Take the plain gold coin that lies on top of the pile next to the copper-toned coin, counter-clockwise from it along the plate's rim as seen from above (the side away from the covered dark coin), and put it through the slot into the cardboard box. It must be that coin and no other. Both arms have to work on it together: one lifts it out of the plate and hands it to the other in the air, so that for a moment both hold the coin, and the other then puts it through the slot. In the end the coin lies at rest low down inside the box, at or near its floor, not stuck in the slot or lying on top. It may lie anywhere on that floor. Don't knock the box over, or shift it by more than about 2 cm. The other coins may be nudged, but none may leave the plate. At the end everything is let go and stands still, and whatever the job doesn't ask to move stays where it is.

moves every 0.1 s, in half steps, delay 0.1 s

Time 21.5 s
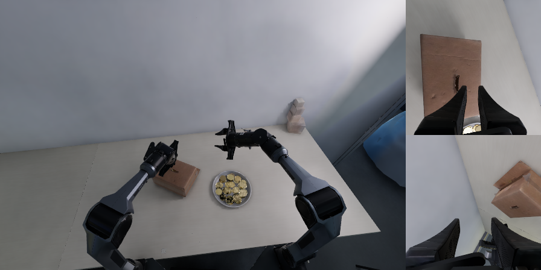C550 R513658374433559546493557418045 L458680363491590543539464585016

L506492500
L504492501
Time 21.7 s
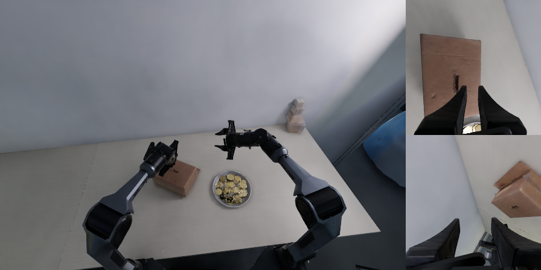C550 R513658374433559546493557418045 L458680363492590543539463584016

L504496501
L501496501
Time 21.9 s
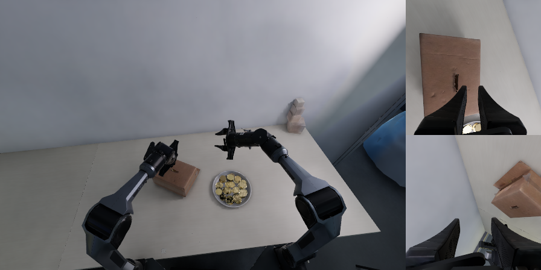C550 R513658374433559546493557418045 L459679362492590543539463584016

hold
hold
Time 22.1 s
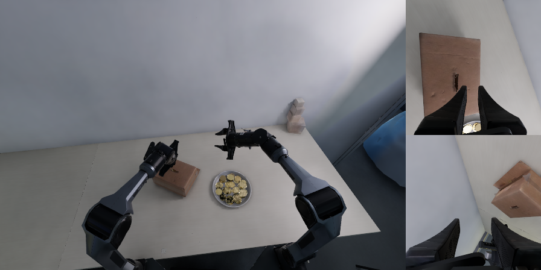C550 R513658374433559546493557418045 L459679362492590543539463584016

hold
hold
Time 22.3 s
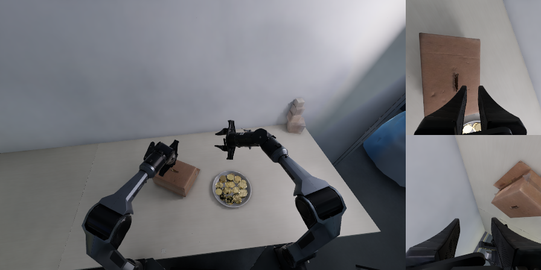C550 R513658374433559546493557418045 L459679362492590543539463584016

hold
hold
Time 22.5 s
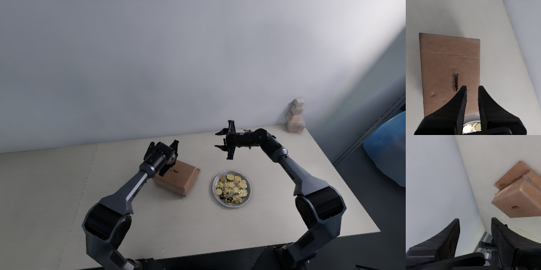C550 R513658374433559546493557418045 L459679363492590543539463584016

hold
hold
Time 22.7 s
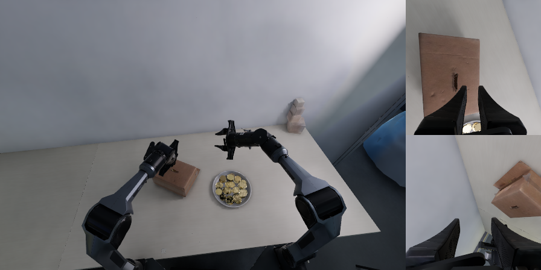C550 R513658374433559546493557418045 L459679363492590544539462584016

hold
hold
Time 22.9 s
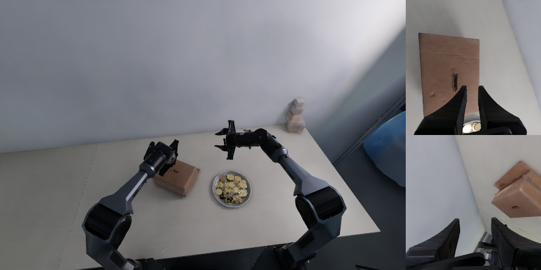C550 R513658374433559546493557418045 L459679363492590544539462584016

hold
hold
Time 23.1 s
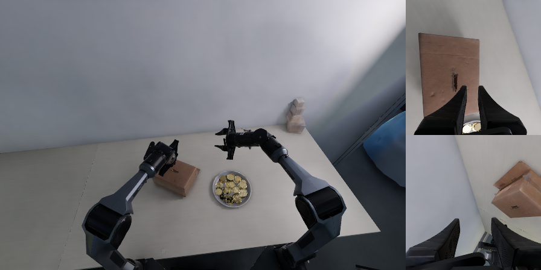C550 R513658374433559546493557418045 L459679363493590544539462584016

done
